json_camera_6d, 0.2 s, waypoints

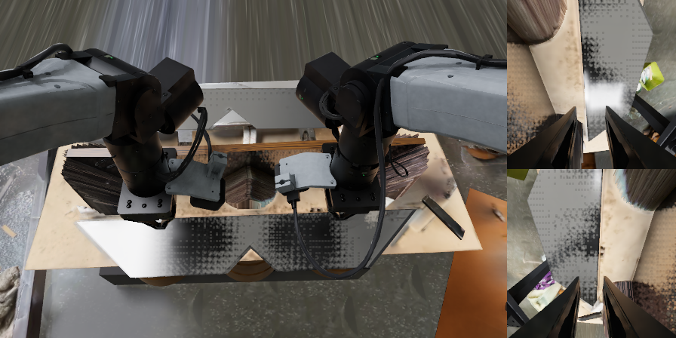R 129 55 541, 0 57 82, -4 -82 57, 33. L -139 63 538, -2 57 82, 4 82 -57, 41. Camera 547, 1 -49 -87
{"right": {"position": [0.129, 0.055, 0.541], "rotation": [-0.999, 0.035, -0.024, -0.043, -0.820, 0.571], "gripper": 0.033}, "left": {"position": [-0.139, 0.063, 0.538], "rotation": [0.999, -0.025, 0.041, 0.044, 0.819, -0.573], "gripper": 0.041}}

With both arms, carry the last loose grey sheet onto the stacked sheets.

{"right": {"position": [0.126, 0.066, 0.561], "rotation": [-0.999, 0.037, -0.024, -0.044, -0.809, 0.586], "gripper": 0.033}, "left": {"position": [-0.139, 0.075, 0.553], "rotation": [0.999, -0.032, 0.041, 0.050, 0.814, -0.579], "gripper": 0.040}}
